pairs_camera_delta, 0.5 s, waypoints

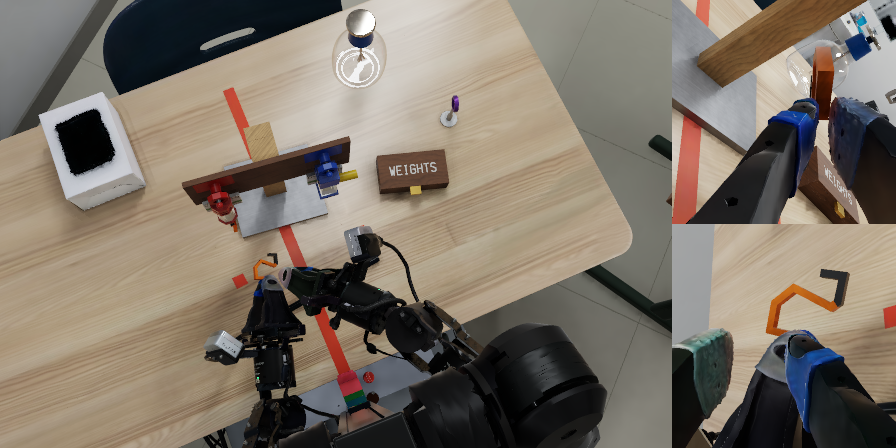R -66 69 936, -83 -31 46, 48 -1 88, 19. L -100 83 975, -10 -97 24, 57 -25 -78, 5. Camera 1105, 0 -23 -97

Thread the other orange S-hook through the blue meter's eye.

R: position x=+25 y=+7 z=-58 rotation rx=+4.0 ry=-18.1 rz=+6.4 grip=-1 | L: position x=+13 y=+3 z=-82 rotation rx=+11.0 ry=+18.7 rz=+1.9 grip=-5
